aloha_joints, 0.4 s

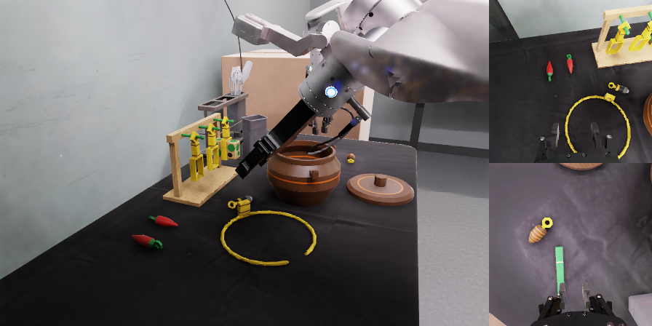R joints 101 29 -132 -59 16 -33 62, 510 -259 88, -6 5 -100, 58 82 1, 25. L joints -37 61 42 -120 -106 43 58, 480 249 172, 66 -7 -75, -10 -100 0, 49. Camera 275 695 364, 42 -83 -37, -90 -44 -2
[-0.646, 1.063, 0.734, -2.086, -1.859, 0.755, 1.011, 0.69, 1.770, 0.514, -2.296, -1.035, 0.286, -0.568, 1.091, 0.35]

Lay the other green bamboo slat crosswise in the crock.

[-0.646, 1.063, 0.734, -2.086, -1.859, 0.755, 1.011, 0.70, 1.707, 0.549, -2.257, -1.001, 0.211, -0.585, 1.061, 0.36]
